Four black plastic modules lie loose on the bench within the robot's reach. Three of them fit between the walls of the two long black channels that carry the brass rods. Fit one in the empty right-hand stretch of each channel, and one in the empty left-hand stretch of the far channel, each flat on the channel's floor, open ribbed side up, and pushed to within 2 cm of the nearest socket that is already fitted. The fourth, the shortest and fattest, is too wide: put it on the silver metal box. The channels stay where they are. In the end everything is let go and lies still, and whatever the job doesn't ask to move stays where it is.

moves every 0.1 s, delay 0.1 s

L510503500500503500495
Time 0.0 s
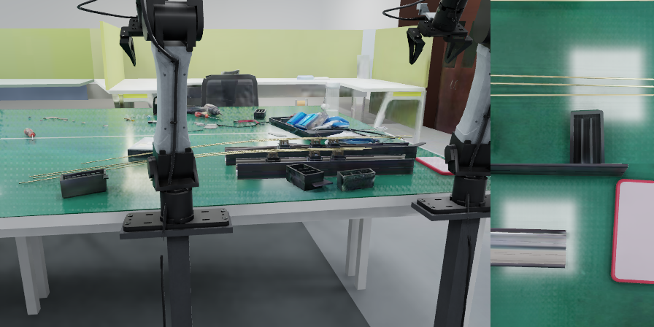C515 R622507527496588547599498513098 L446506507496588548599498512098

L520506499499507500495
L541512498499514500500
L556513497500518501500
L568514495501521501500
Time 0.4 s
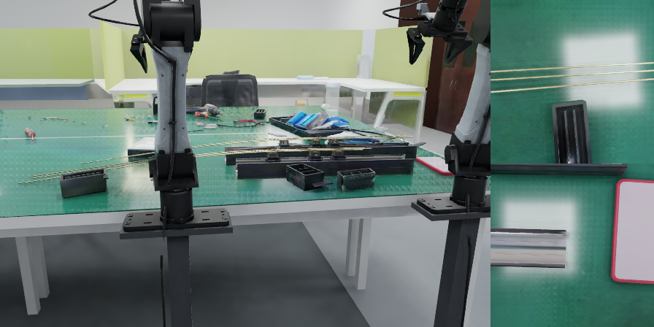C515 R622507527496588547599498513098 L455511507502590544600498501094

L571515494500522501500
L571517494499521501500
L571519495499521501500
L570520496499520501500
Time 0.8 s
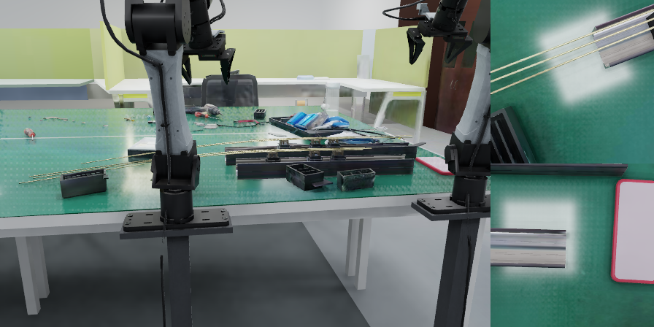C515 R622507527496588547599498513098 L481518505514591539595498470094

L570522496499520501500
L571524497497521502500
L572525497497521502500
L572525497498522502500
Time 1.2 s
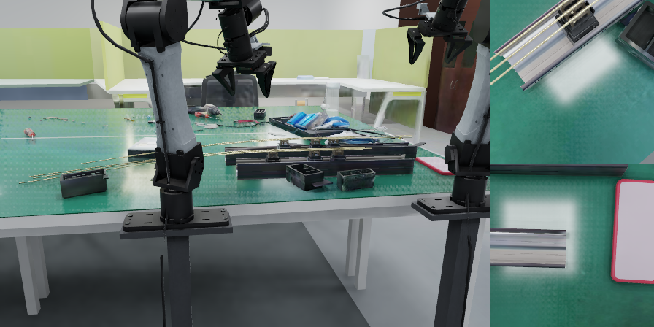C515 R622507527496588547599498513098 L506526503523592532583498445094

L573523498498522502500
L574520498499523502500
L577515501501525501500
L579510501502526499500
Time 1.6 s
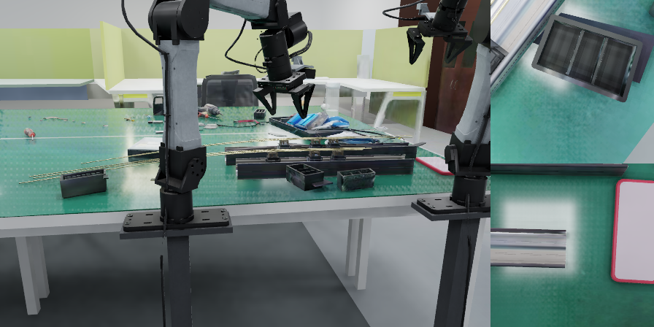C515 R622507527496588547599498513098 L530538501525595519567498426094

L579510501502527499500
L572508500502525498500
L565507498501523498500
L549501499501518497500
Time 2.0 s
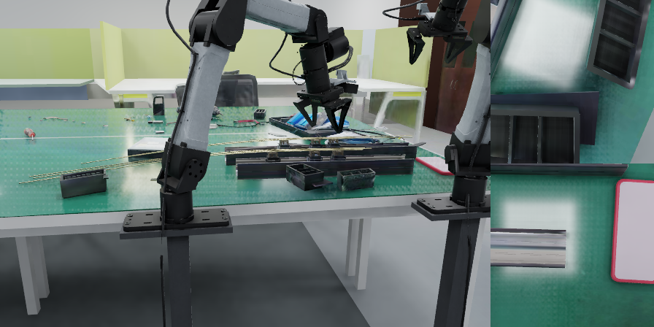C515 R622507527496588547599498513098 L553546500525596512546499411094

L537498498501514497500
L522495498501509497500
L515492498501506497500
L511491498501505497500
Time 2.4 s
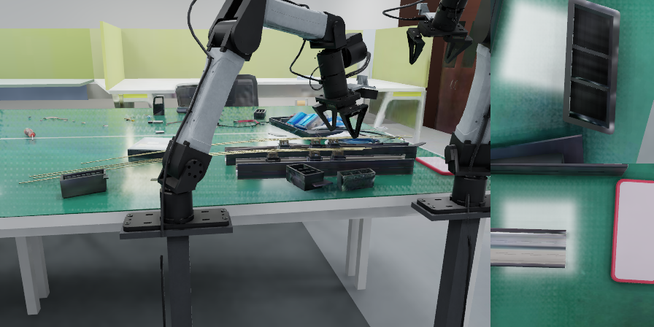C515 R622507527496588547599498513098 L562548500526596510536500407094

L510491498500504497500
L510493498500504497500
L510493498500503497500
L508494498500503498500
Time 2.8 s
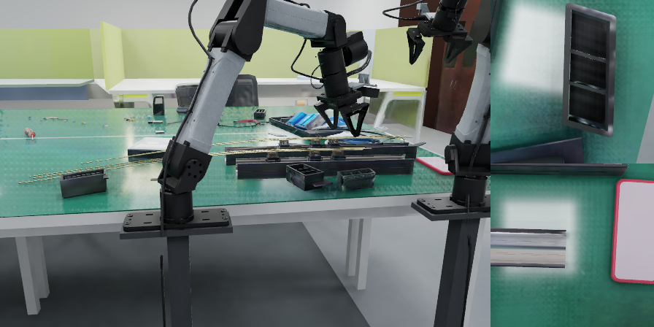C515 R622507527496588547599498513098 L563547500527596510534500406094

L505497498
L502499499
hold
hold
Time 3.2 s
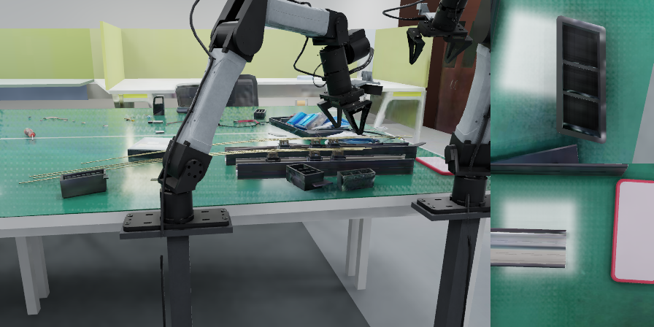C515 R622507527496588547599498513098 L565546500529595509532499405094

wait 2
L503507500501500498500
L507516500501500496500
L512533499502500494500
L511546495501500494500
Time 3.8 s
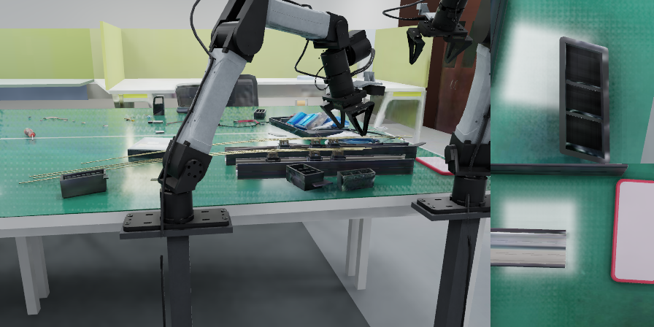C515 R622507527496588547599498513098 L568548501534593511531500405094

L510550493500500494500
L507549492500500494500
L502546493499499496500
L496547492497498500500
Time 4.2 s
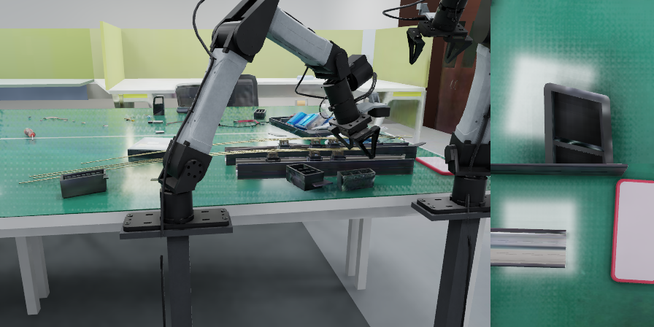C515 R622507527496588547599498513098 L574562501544589515529502404094

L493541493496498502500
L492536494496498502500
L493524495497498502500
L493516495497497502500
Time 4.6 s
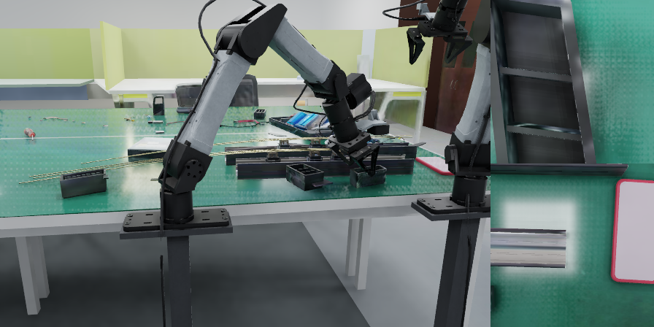C515 R622507527496588547599498513098 L575572501545588514528501404094

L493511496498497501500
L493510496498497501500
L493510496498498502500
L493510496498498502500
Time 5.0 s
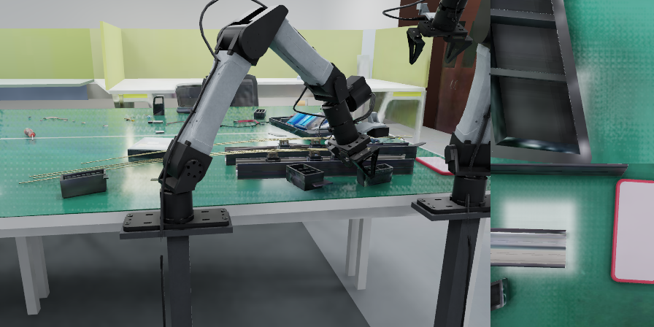C515 R622507527496588547599498513098 L575573500544589514529500404094

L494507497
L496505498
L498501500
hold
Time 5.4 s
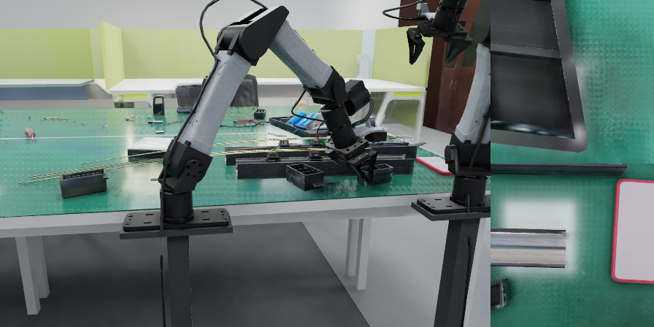C515 R622507527496588547599498513098 L573575499543590513530499405094

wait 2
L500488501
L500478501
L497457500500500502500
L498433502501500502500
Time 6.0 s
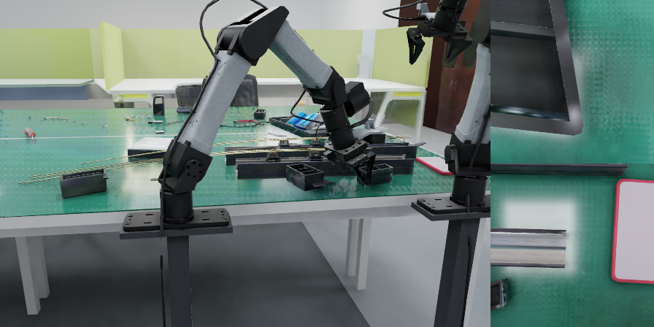C515 R622507527496588547599498513098 L570576498538592510531497405094

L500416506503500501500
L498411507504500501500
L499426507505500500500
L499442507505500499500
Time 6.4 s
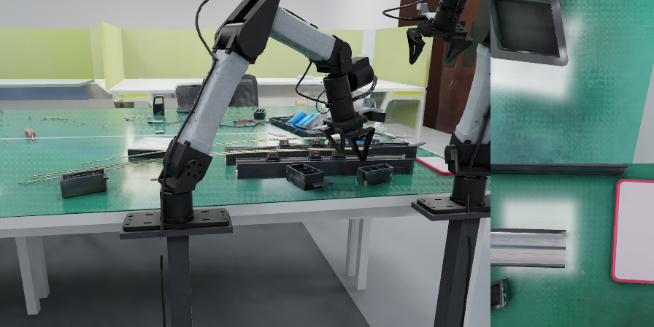C515 R622507527496588547599498513098 L567559496528596505531495405094

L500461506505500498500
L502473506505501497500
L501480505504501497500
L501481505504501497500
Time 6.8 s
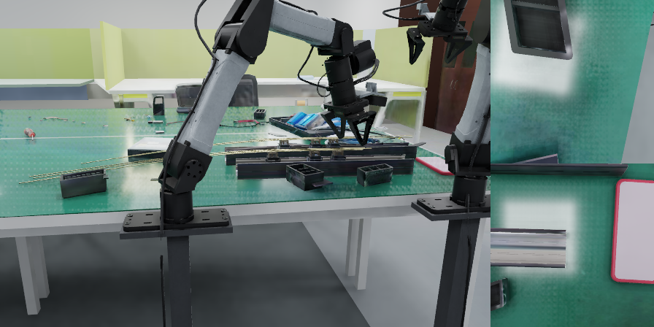C515 R622507527496588547599498513098 L567552497527596506532497405094

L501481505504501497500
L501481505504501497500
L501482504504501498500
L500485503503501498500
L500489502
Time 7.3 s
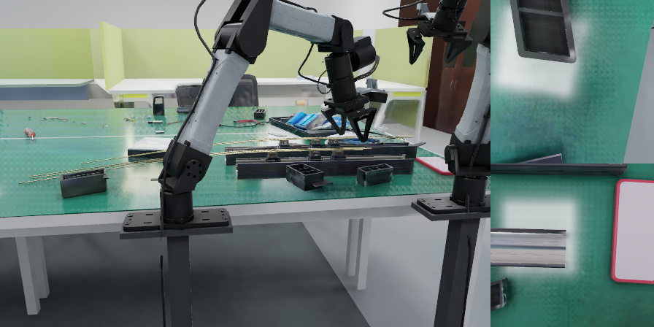C515 R622507527496588547599498513098 L567549497528596507531498405094

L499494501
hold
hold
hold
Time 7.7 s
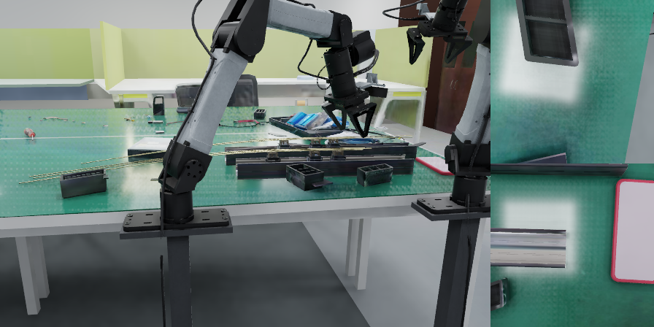C515 R622507527496588547599498513098 L567547498530595509530499405094

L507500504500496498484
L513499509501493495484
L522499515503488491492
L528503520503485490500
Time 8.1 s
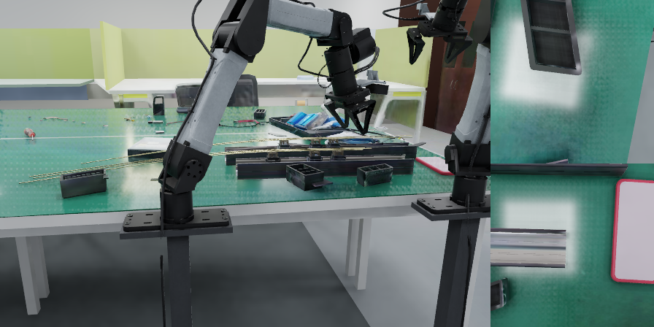C515 R622507527496588547599498513098 L569545499533594511532500405078

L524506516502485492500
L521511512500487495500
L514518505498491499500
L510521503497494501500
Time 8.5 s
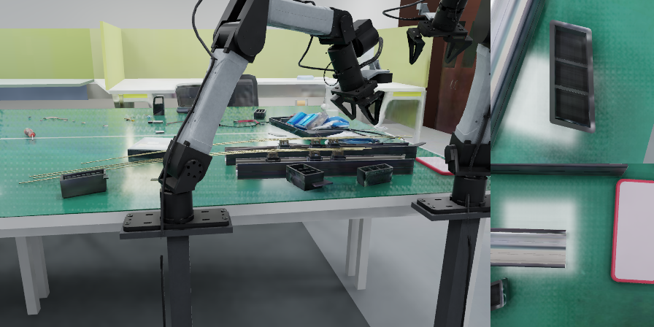C515 R622507527496588547599498513098 L576541504542588521543500410078

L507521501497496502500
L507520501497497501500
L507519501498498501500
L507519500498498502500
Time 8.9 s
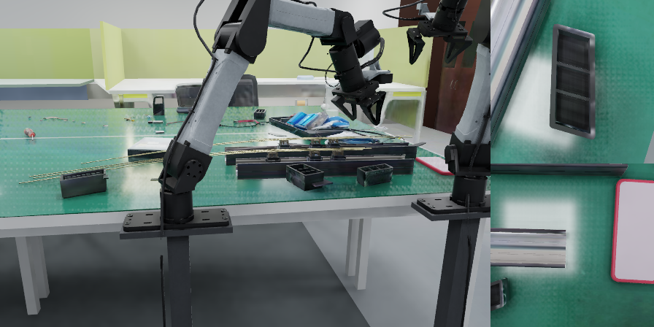C515 R622507527496588547599498513098 L576541505542588522546500411078

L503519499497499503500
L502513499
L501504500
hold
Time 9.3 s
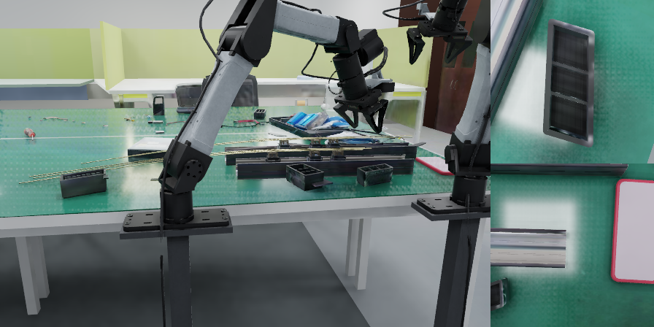C515 R622507527496588547599498513098 L578546505540590520547499412078

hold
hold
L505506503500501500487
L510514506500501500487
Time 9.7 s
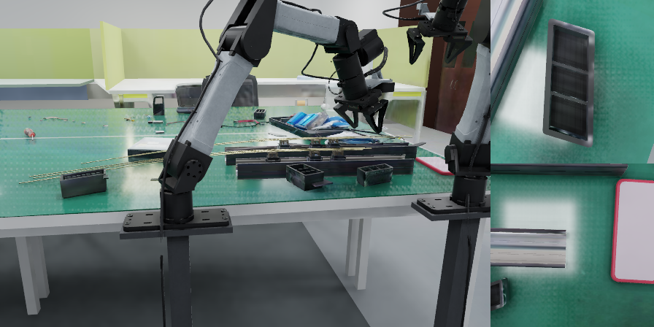C515 R622507527496588547599498513098 L578546505540590520547499412075

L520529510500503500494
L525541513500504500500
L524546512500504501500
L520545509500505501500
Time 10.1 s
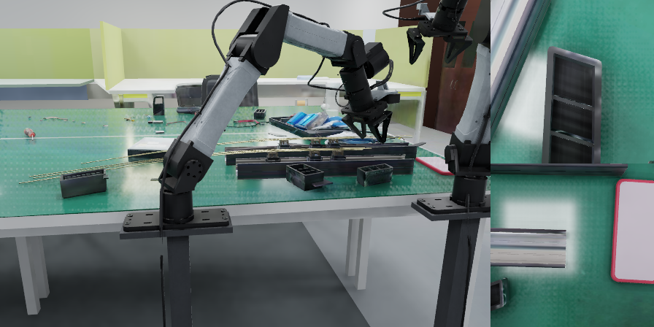C515 R622507527496588547599498513098 L584556509541589521547499412066

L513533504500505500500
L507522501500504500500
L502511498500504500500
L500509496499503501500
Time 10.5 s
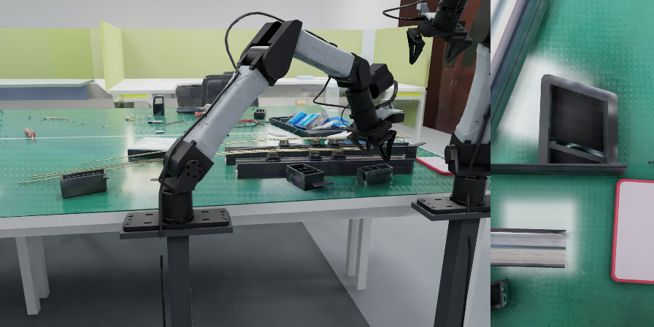C515 R622507527496588547599498513098 L589566512541589521546500411066

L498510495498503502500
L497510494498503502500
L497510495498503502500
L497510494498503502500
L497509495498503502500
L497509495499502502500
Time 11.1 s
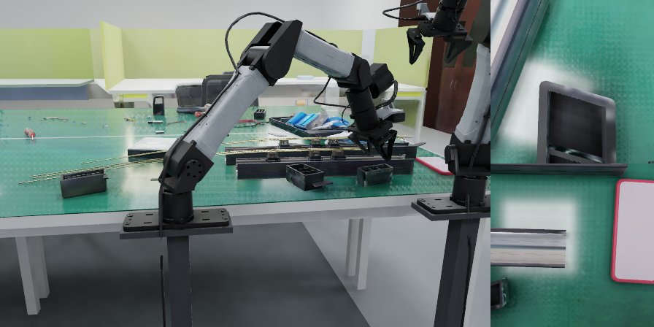C515 R622507527496588547599498513098 L589566511542588521545500411066

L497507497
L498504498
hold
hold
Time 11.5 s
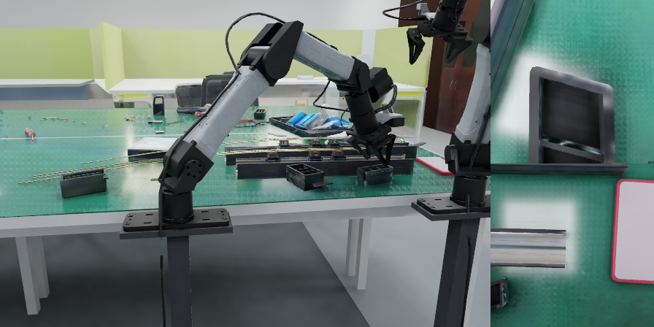C515 R622507527496588547599498513098 L588569510540589519543500410066

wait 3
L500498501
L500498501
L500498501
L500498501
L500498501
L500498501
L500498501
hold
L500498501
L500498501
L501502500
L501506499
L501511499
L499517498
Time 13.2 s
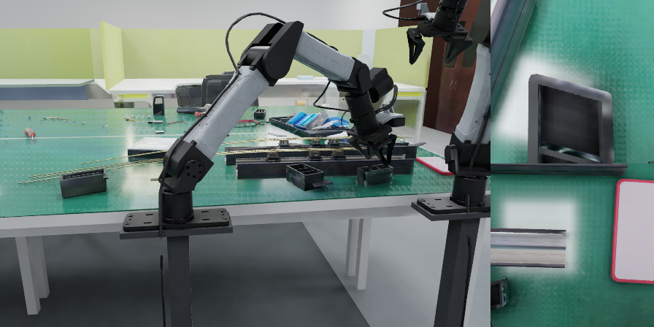C515 R622507527496588547599498513098 L589569511542589520543500410066

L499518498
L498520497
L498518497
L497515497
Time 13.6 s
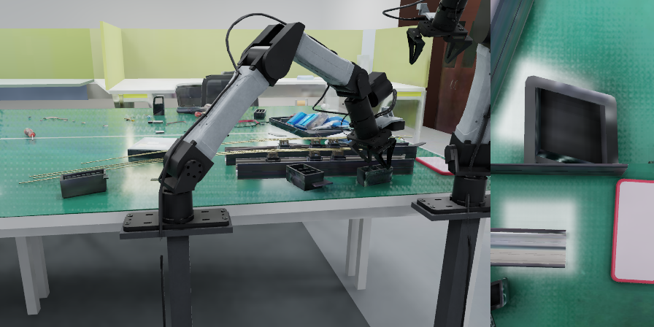C515 R622507527496588547599498513098 L589572511543588520543500410066

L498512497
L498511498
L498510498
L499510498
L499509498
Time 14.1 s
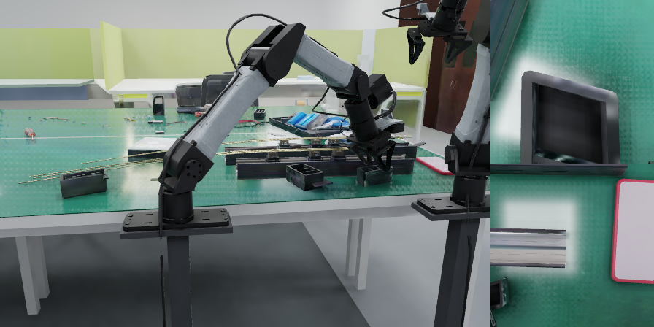C515 R622507527496588547599498513098 L589573510542589520543500410066

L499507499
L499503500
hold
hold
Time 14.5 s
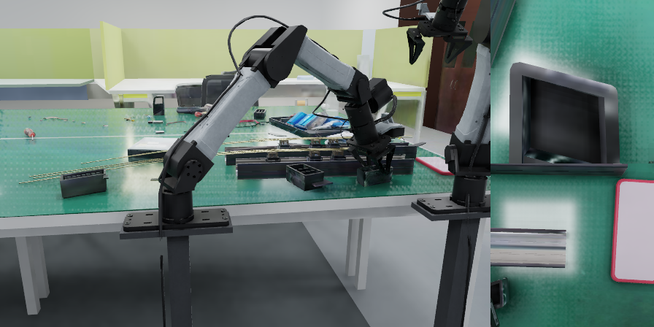C515 R622507527496588547599498513098 L588575510541589519543500410066

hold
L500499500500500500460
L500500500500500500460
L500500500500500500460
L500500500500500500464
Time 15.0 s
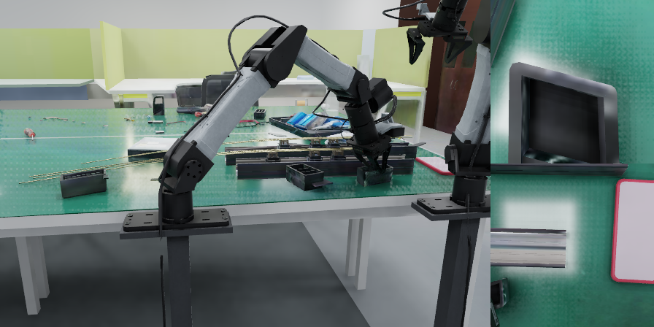C515 R622507527496588547599498513098 L588575510541589519543499410038

L500500501500500500464
L500500501500500500464
L495490498
L490480496
L480458491
L470435486
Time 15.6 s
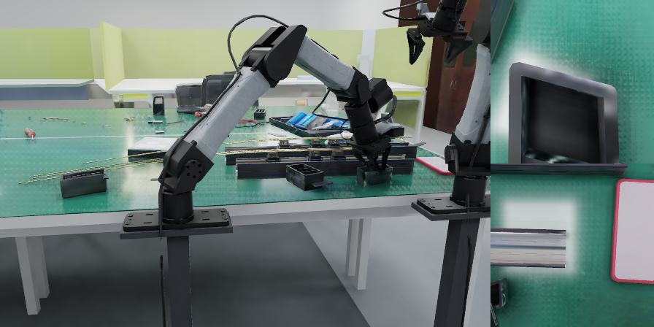C515 R622507527496588547599498513098 L587575509540590518543499410038

L463414488502500497490
L462401494504501493490
L449413503504503492490
L436432512504505493490
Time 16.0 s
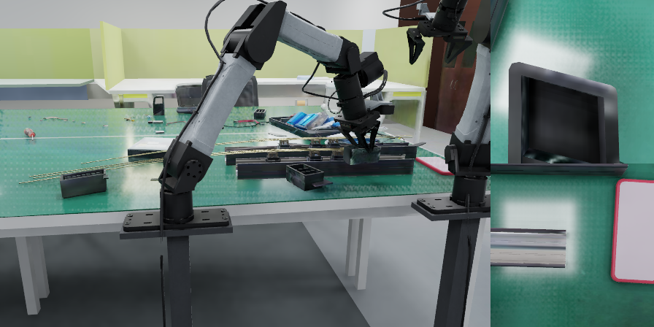C515 R622507527496588547599498513098 L575556504537591516543499410038

L424462520502507496490
L423480523502510497490
L424490523501513497490
L426492523502515496490
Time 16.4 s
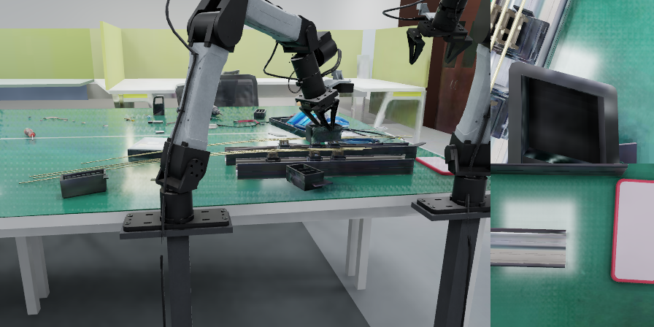C515 R622507527496588547599498513098 L550548513538591517543499410038

L428491522503516495490
L430489522504517494490
L431489521504517494490
L432490522505518494490
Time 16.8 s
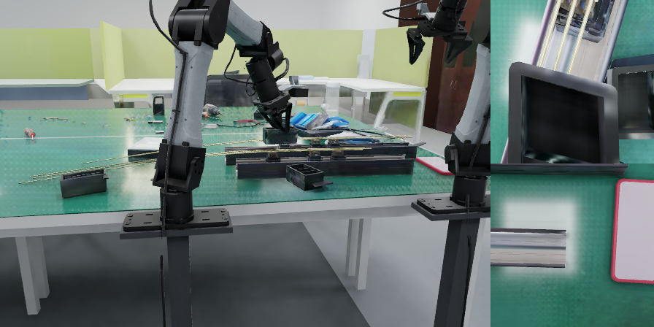C515 R622507527496588547599498513098 L523551523538592511537496407038

L433493524505518494490
L435495529506518494490
L435495534507517494490
L435493535508517494490
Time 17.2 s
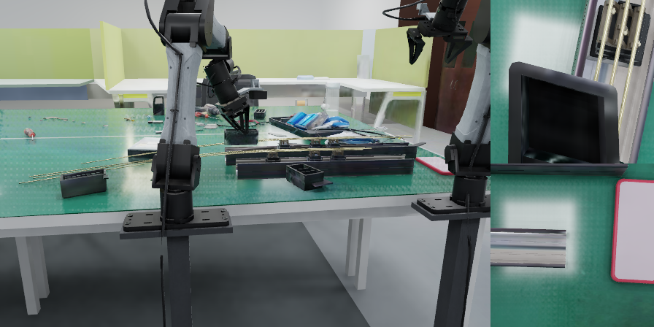C515 R622507527496588547599498513098 L497554531540591505528492404038

L443492533509516494490
L450492531510515495490
L465490523509513495490
L476489518509510495490
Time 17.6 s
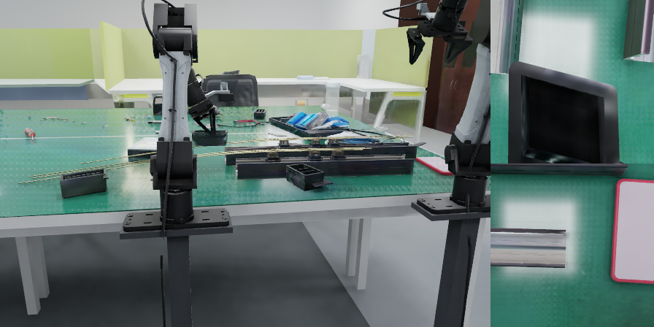C515 R622507527496588547599498513098 L476557540542591501518492402038

L489487512508507496490
L497486508507505496490
L501485506505503496490
L501486505504502496490
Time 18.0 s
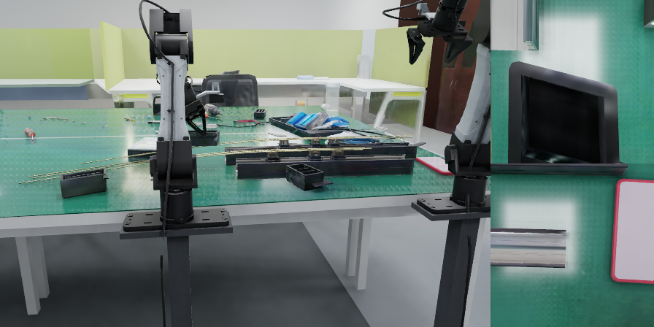C515 R622507527496588547599498513098 L471557543543590501512496401038

L501486505504501496490
L501487505504501496490
L501489504503500496490
L500492502502500497490
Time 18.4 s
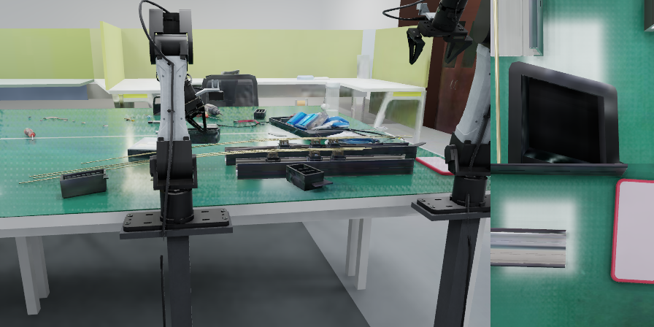C515 R622507527496588547599498513098 L472555543545589502511497401038

L500496501
hold
hold
hold
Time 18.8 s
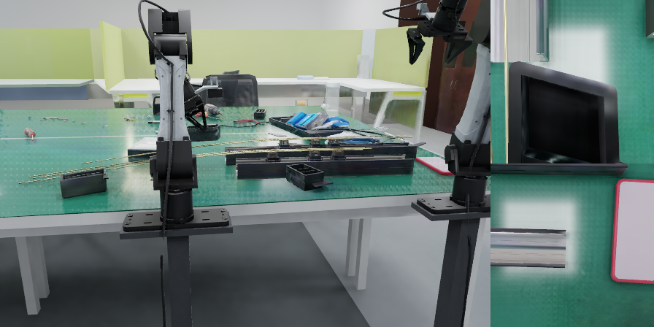C515 R622507527496588547599498513098 L472554544547588504510498401038

hold
L501510498
L503519495
L504535491
L505543487
L505539489
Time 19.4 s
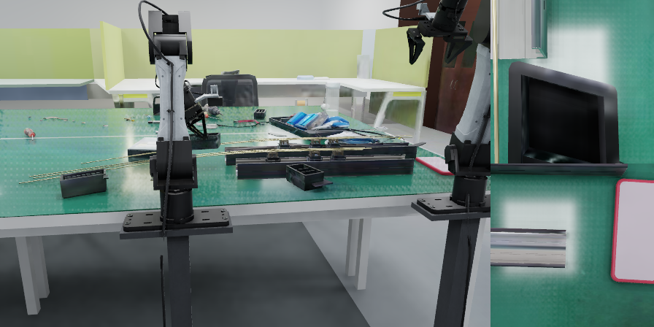C515 R622507527496588547599498513098 L472562544547588504510499401038

L505533490
L504524493
L504520492
L503514492
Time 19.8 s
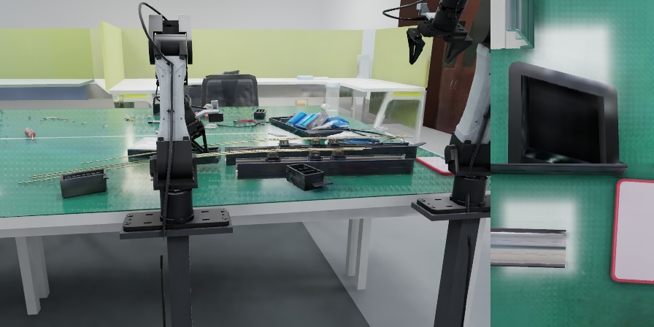C515 R622507527496588547599498513098 L472571543547588505510500401038

L503512492
L504510493
L504509493
L504510493
L503509493
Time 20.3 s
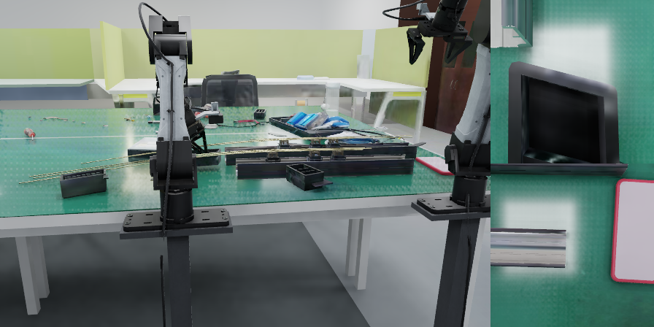C515 R622507527496588547599498513098 L472572543547588505510500401038

L502507494
L502504497
L501502498
hold
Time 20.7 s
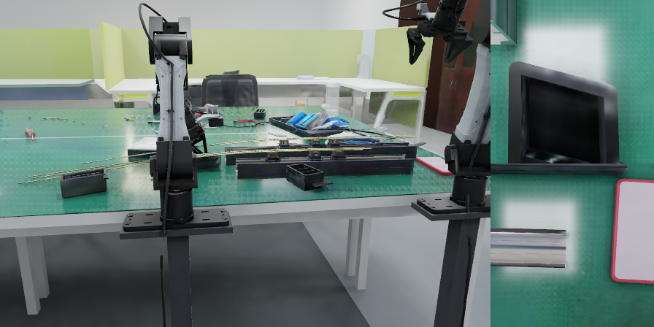C515 R622507527496588547599498513098 L472574541547588503511498401038

L501500500500500501514
L501500500500501501513
L501500500500501501512
hold
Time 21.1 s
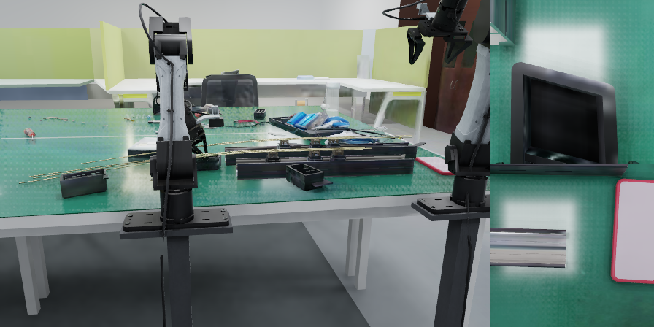C515 R622507527496588547599498513098 L473574541547588503511498401050

hold
hold
L499491500
L499481500
L499465503
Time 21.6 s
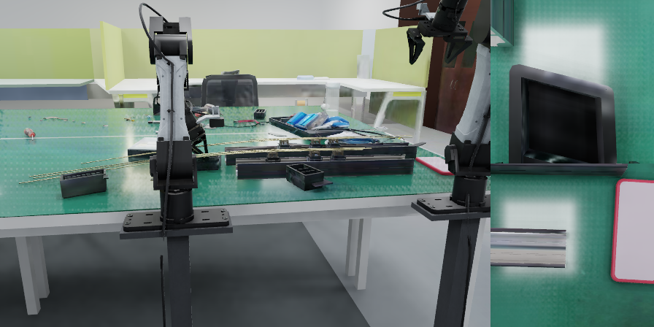C515 R622507527496588547599498513098 L473574540547588502511496401050

L498450509503500501500
L495452517499500506500
L493460522495501510500
L492480523494501511500
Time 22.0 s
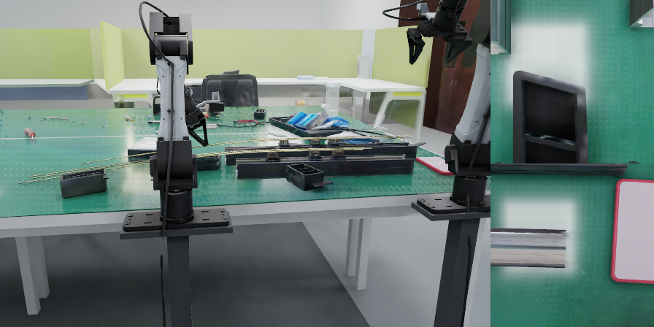C515 R622507527496588547599498513098 L473561541545589496510491401050

L491500517492500511500
L491505510494499508500
L493501508499499505500
L495497505
